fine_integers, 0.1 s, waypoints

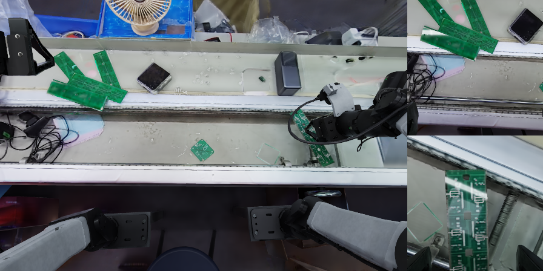R 245 -339 163, 33 11 -94, 34 -94 1, 69. L 273 276 418, 44 1 -90, 1 -100 0, 98. Camera 57 5 682, 31 -4 -95, -4 -100 3
24519,-33872,16267,-29998,-5242,-5319,6926,27255,27606,41765,-30547,-206,-7111,9820

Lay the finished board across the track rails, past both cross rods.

25406,-32971,13780,-29961,-5216,-5366,7044,27252,27603,41767,-30548,-205,-7111,9820
